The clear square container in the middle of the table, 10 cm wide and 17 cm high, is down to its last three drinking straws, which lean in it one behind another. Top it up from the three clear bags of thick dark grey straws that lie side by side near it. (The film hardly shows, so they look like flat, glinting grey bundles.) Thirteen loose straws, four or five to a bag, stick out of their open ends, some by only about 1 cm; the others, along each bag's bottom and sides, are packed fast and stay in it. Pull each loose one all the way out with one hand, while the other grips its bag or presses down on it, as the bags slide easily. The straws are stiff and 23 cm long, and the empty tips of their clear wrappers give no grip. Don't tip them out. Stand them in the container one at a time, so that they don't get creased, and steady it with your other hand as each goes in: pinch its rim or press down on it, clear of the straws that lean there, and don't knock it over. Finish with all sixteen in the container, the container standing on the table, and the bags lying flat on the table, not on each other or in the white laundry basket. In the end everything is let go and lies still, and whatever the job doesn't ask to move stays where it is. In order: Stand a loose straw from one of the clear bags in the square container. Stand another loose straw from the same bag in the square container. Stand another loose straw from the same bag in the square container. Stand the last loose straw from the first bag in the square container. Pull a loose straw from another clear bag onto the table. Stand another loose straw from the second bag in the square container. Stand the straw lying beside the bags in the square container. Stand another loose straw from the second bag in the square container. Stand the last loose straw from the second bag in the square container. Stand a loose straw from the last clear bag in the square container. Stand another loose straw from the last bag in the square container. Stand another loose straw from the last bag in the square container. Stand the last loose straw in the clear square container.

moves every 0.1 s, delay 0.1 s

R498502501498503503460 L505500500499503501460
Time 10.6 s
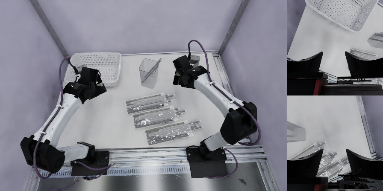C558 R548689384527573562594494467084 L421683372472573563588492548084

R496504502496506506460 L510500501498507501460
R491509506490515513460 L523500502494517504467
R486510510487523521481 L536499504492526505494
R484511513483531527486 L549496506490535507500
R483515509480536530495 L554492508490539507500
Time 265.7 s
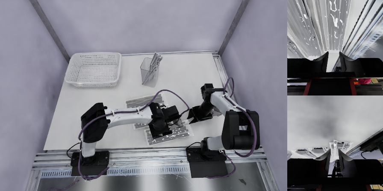C558 R552723343484599497523501403026 L504719325515599505529500404040

hold
hold
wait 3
R501504501501500500500 L502499501
R502508501502500500500 L503499502500500498500
R502512502 L504503502
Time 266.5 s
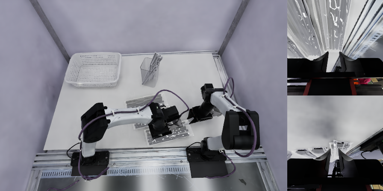C558 R552724342484599496523500403026 L503719325514599504529500404040

R501514505503500500500 L505507502
R501515507504499500500 L505511502
R501516507504499500500 L505516502
R501515505502499500500 L502518501
R501514503 L498519500500500500500
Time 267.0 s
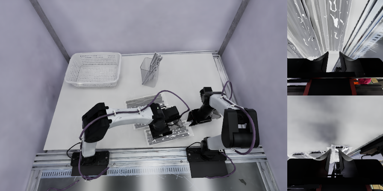C558 R552729341484599496523500403026 L504721325515599505529500404040

R501509503 L498514500
R501505504 L500509501
R501501506 L501506501
R501501506 L501505501
R501500505 L501505501
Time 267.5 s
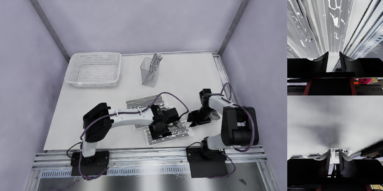C558 R552731341484599496523500403026 L504724325514599504529500404040

R501500504 L500505501
R501500504 L500505501
R501500503 L500504501
L500504501
L500504501
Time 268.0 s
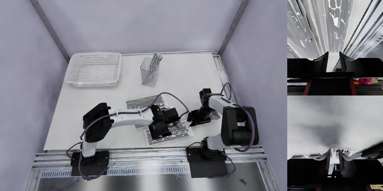C558 R552731342484599498523501403026 L504724325514599504529500404040

L500504501
L500504501
L500504501
L500504501
L500504501
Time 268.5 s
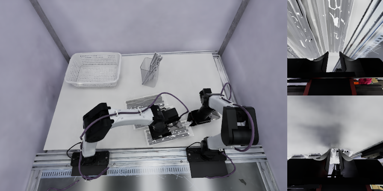C558 R552731342484599498524501403026 L504724325514599504529500404040

L500504501
R500500501499501500474 L500504501
R500500501499501500474 L500504501
R500499501500500500484 L500504501
R500498501500501500493 L500504501
R500498502500500500493 L500504501
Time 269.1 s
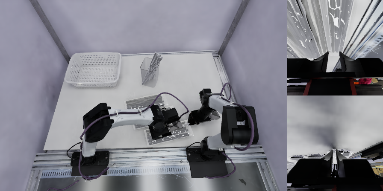C558 R552732342484599497524501403008 L504724325514599504529500404040

R500498502500500500493 L500504501
R500498501 L500504501
R499499500 L500504501
R506495501 L500504501
R512489503501500500492 L500504501
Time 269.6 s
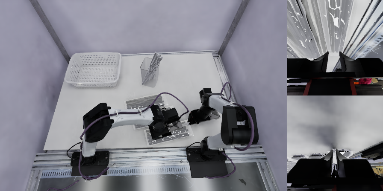C558 R553731343484599498523501403008 L504724325514599504528500404040

R535488508504500499493 L500504501
R554489511507499499493 L500504501
R571489514512497498493 L500504501
R577488516514493497493 L500504501
R574478518521490492493 L500504501
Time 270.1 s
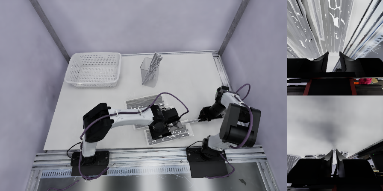C558 R577726348487599508516510402008 L504724325514599504528500404040

R571467521527488487493 L500504501
R557448519534485482493 L500504501
R547433520539483477493 L500504501
R528419520541479476493 L500504501
R512413520541477477493 L500504501
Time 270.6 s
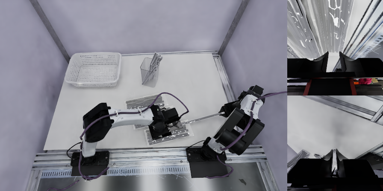C558 R597709352504591540528538412008 L504724325514599504528500404040

R493412521539474481493 L500502501
R478414519536471485493 L500500501
R468414519535470488493 L500492504502498497500
R464413519535469489493 L499485507503495496500
R461414522536470489493 L498464517507488491500
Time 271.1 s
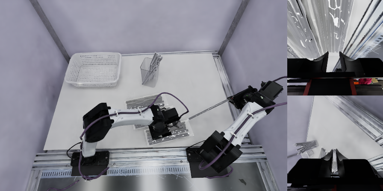C558 R594677357504564577558561446008 L504724325514599505528500404040

R458414525537470488493 L498443526511482487500
R454416531537470488493 L497417538515475482500
R452414537538470486493 L495400547518469479500
R450414543538472487493 L492396557520466478500
R451414546538474488493 L488399563520465479500
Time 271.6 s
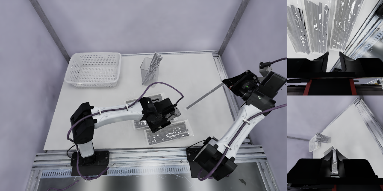C558 R576649369479529593577564497008 L504697339531591527554506416040

R452415549538477488493 L480413572519466481500
R453416551539479489493 L476424580518467483500
R454416551539481489493 L472438588516471484500
R456417551539482489493 L471445593516474484500
R458417547539484490493 L474454597516478484500
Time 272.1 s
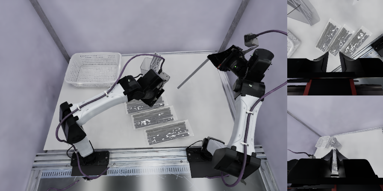C558 R559630386454504589577552538008 L496678366532580551579506440040

R458416542539484490493 L478461600516481485500
R466430529534488492493 L482467601516484486500
R474443519528491494493 L484470601516486486500
R485461506521495496493 L491476600515489487500
R490470498516497496493 L497481600514490488500
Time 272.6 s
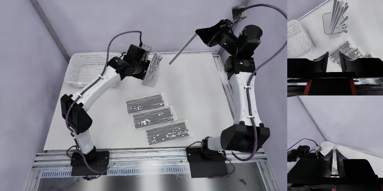C558 R547612401440483578571533562008 L484673403526568568593502462040

R493477495513498497493 L510494589511494491500
R494481495511498497492 L517508576507497494500
R494483495510498498493 L517509552504500496500
R494484495509498498493 L513502535504501496500
R495486496508498498493 L505490516503501497500
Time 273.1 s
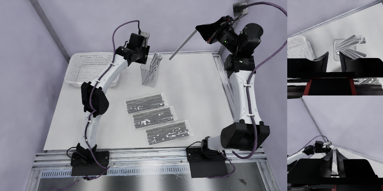C558 R547609401440479577571529564008 L489682431526564572594499467040

R496489496506499498493 L499480508504500497500
R498493498504500499493 L497476506505499497500
R499498499 L495480505504499498500
L495482504504499498500
R501502500 L495482504504499498500
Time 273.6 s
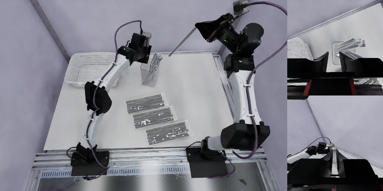C558 R546606400438476575571524567008 L490682432527563572594498466040

R501503500 L495487504502499499500
R501503501 L497492503
R501503500 L499504502498499500500
R501503500 L500523500494500502500
R501503501 L500533499491500503500
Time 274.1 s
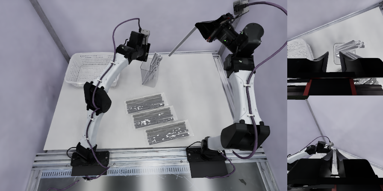C558 R546606400438476575571523567008 L489679433527562574594498467040

R501503501 L499541499489500504500
R501503500 L499537498490499504500
R501503500 L499529498492499503500
R500503500 L499517497495499501500
R500502500 L500508498
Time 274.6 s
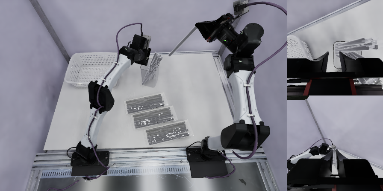C558 R546606400438476575571524566008 L489691433524570567594499467040

L500504499
L500504499
L500504499
L500504499
L500504499
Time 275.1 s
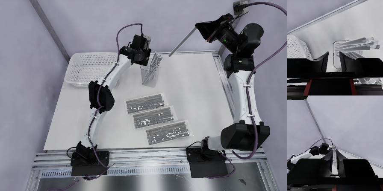C558 R546606400439476575571524566008 L489691433524570567594499467040

L500504499
L499504499
L499504499
L499504499
hold
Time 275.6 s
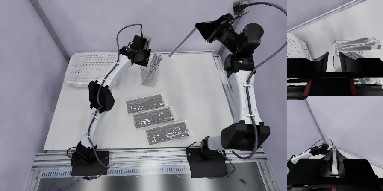C558 R546606400439476575571525566008 L489692432524571566595498468040

L501498500
L501496501
L501495501
L501495501
R496501507500502499493 L501495501501500500460
R492501514501504499493 L501496501501500500460
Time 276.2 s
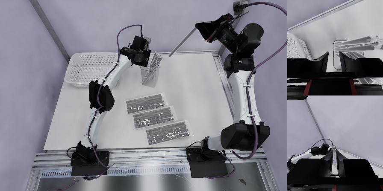C558 R546606400439476575571525566008 L489693432524572566595498468026

R477503527501505498493 L501495501501500500474
R465503539501505497493 L501495501
R455503548502504497493 L501496501
R451503550503504496493 L501496502
R455512544504503496493 L502501502
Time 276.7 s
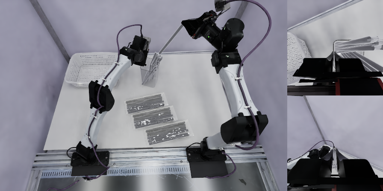C558 R528609410437478574571523567008 L489692432524572565595498468002

R458517537505503495493 L501505501
R469531526505502494493 L501506500
R476539519507502494493 L501506500
R482549514506501494492 L500503499
R483556513505501494493 L499503498
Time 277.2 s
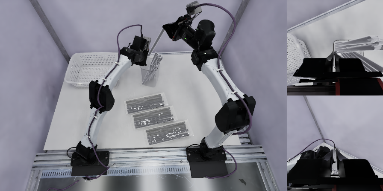C558 R513628419435485575572518567008 L489693433524571566595498468002

R483555513505501494493 L499503497
R481555513505500494493 L499503497
R481556514505500494493 L499503497
R481557514504500494493 L499503498
R481558512504500494493 L499503498
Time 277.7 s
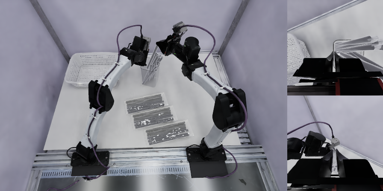C558 R506651421433492574573514567008 L489693433525570567595498468002

R480559511503500494493 L498503498
R484548509502500496493 L498503498
R488538508501499497493 L498503498
R495519506 L498503498
R498505505504500500493 L498503498
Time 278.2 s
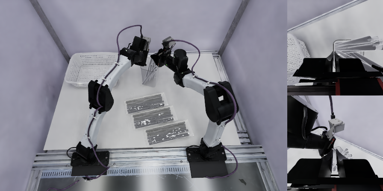C558 R500671423432500573573513567008 L489693433525570567595498468002

R499499504504500500493 L498503499
R499499504504500500493 L498503498
R499500504503500500493 L498503498
R499500503503500500493 L498503499
R499501503 L499502499
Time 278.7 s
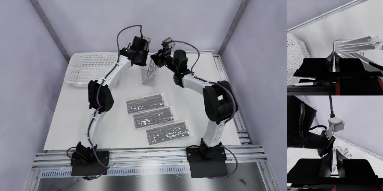C558 R500671423432499574573511567008 L489693433525570567595498468002

R499501502 L499502499
L499502498
L499502499
L499502499
L499502499
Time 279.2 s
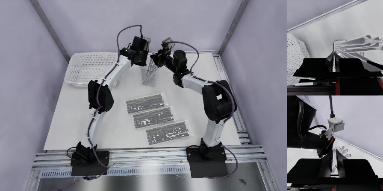C558 R500671424432497574573510568008 L489693433525570567595498468002

L499502499
L499502499
hold
hold
hold
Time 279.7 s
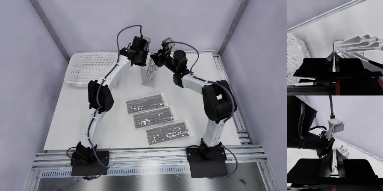C558 R500671424432497574573510568008 L489693432524571566595498468002

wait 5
R500502500499500500514
R500501500499500500514
R500501500499500500513
hold
hold
hold
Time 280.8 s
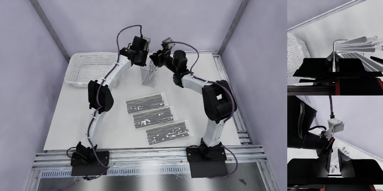C558 R500671424432497574573510568021 L489693432524571566595498468002

hold
hold
hold
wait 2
R502492497501500500505 L500501500500501500538
R505486495501500500505 L500501500500501500538
